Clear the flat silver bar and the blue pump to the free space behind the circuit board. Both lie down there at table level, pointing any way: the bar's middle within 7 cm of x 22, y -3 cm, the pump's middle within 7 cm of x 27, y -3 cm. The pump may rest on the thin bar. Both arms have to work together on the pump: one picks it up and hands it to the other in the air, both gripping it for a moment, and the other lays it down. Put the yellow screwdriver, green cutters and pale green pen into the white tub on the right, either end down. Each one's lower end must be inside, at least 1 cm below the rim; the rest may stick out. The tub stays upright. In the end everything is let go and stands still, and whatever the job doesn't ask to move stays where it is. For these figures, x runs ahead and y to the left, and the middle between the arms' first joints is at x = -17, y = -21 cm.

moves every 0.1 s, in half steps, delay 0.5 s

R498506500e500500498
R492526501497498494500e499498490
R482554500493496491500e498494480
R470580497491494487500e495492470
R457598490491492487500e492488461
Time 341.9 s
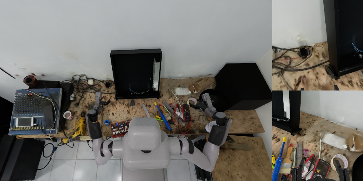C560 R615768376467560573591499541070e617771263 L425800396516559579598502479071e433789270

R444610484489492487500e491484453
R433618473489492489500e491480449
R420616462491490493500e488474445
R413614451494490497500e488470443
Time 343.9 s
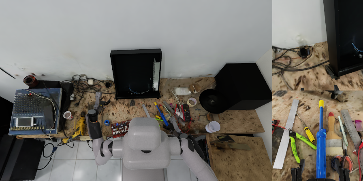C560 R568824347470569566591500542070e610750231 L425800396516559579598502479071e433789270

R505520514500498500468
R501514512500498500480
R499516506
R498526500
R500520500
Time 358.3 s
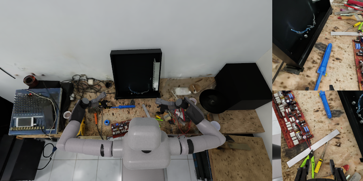C560 R543792366444582514523499597046e632749298 L436807387563572530543500410049e388736289

R488570461503504510500e513468485
R493570454501510512500e512466483
R501566450499514512500e512466483
R509560449497520512500e510466483
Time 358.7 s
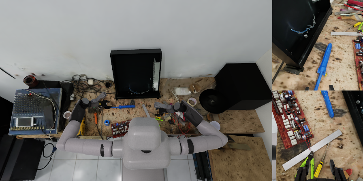C560 R540802364443581517520494598046e634746296 L436807387563572530543500410049e388736289

R519554452497526510500e508466483
R530548455495530509500e508468483
R536540458493530509500e507470485
R540534462492528505500e505472487
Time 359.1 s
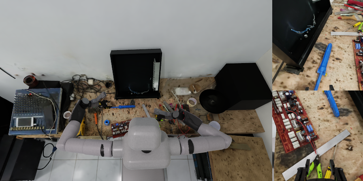C560 R537817357437574524527492596046e637739292 L436807387563572530543500410049e388736289

R541528468494526503500e503478490
R532520477496520502500e503484492
R520514482496512500500e502490496
R509506491e500496500
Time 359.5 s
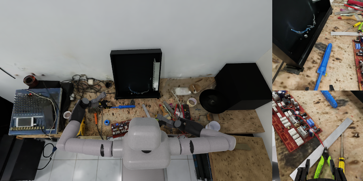C560 R541824350437569535545496589046e638733290 L436807387563572530543500410049e388736289

hold
hold
hold
hold
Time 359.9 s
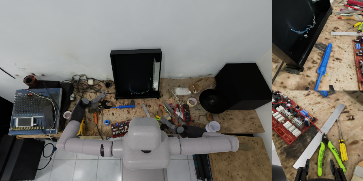C560 R548829345442569543559500581046e639729288 L436807387563572530543500410049e388736289

R500504502502502500480
R500506502500502500480
R498510498500500500488
R500510498
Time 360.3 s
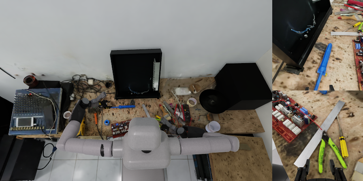C560 R549830345442570543560500580046e639728288 L436807387563572530543500410049e388736289

R500510498
R500510500
R500510500
R498510498
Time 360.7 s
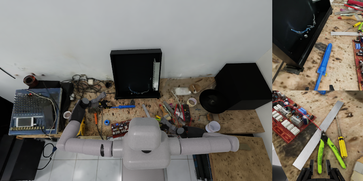C560 R549830345443569544561500579026e639729288 L436807387563572530543500410049e388736289

R498510498
R498510498
R498510498
R496512496
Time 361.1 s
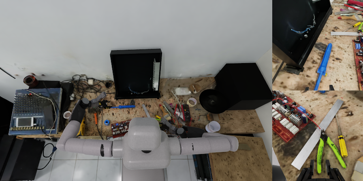C560 R549832345443569544561499579026e639730288 L436807387563572530543500410049e388736289

R496510498
R498510498
R498510498
R498510498
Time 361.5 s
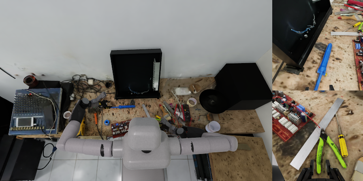C560 R549833346443569544561499579026e638732288 L436807387563572530543500410049e388736289

R496510498
R498510498
R498510498
R500500500
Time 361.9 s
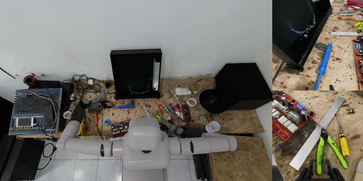C560 R549835346443569544561500579026e638733289 L436807387563572530543500410049e388736289

R500500500
hold
hold
hold
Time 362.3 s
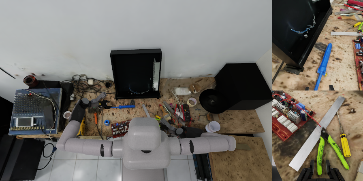C560 R548836346443569545561499579026e638734289 L436807387563572530543500410049e388736289

R500502500502500500474
R500500500502500500474
R498500498500500502486
R500502498500500502490
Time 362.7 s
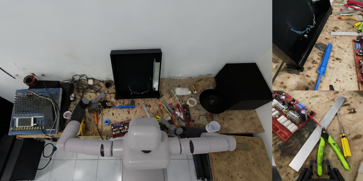C560 R548836346443569544561500579026e638734289 L436807387563572530543500410049e388736289

R500502498500500500490
R500502498500500500490
R508480499498500496490
R518460500495500492490
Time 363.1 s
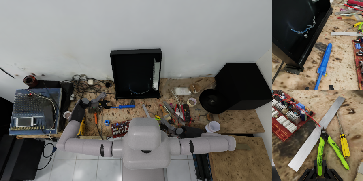C560 R549836346443569545561499579011e638734289 L436807387563572530543500410049e388736289

R546436513494498482490
R569424523491496475490
R584420534491494471490
R592424539491492467490
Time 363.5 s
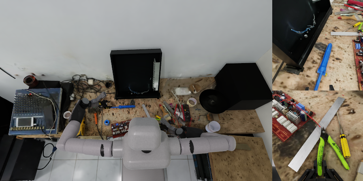C560 R549836346443569544561500579011e638733289 L436807387563572530543500410049e388736289

R596428539491494467490
R594428537491494467490
R595428523489494467490
R596428514489494467490
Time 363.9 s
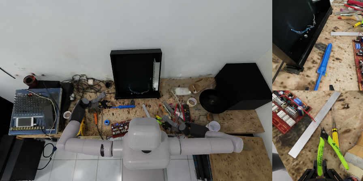C560 R559825346453581536559499581011e639720285 L436807387563572530543500410049e388736289

R599430508489494467490
R597432504489492467490
R577446504491494473490
R557460502494496481490
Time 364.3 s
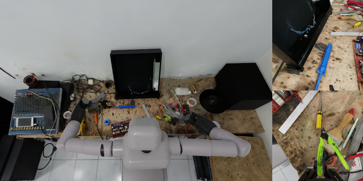C560 R580811349474594521552495585011e638708279 L436807387563572530543500410049e388736289

R528480501497498490490
R510492503
hold
R502498504
